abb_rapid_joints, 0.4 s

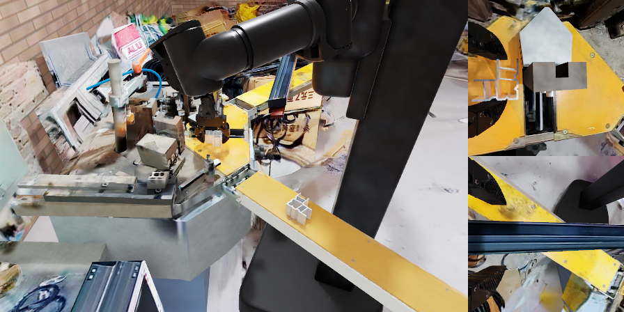R joints -77 -97 101 -61 -21 -49 78, 227 -613 144, -6 32 -94, 99 12 -2, 95. L joints 99 129 74 -122 73 52 7, 330 102 19, 11 -33 -94, -95 -31 0, 62. Camera -61 952 643, 28 -75 -60, -94 -35 1
T_ROB_R: MoveAbsJ [-76.6,-97.1,100.5,-60.8,-20.6,-49.4,77.8], vmax, fine, tool0;
T_ROB_R: g_MoveTo 95.3;
T_ROB_L: MoveAbsJ [99.3,128.8,73.6,-122.2,73.1,52.4,6.7], vmax, fine, tool0;
T_ROB_L: g_MoveTo 61.9;

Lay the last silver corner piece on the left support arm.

T_ROB_R: g_MoveTo 94.7;
T_ROB_L: MoveAbsJ [94.2,126.6,76.9,-127.0,80.5,57.4,8.0], vmax, fine, tool0;
T_ROB_L: g_MoveTo 44.6;
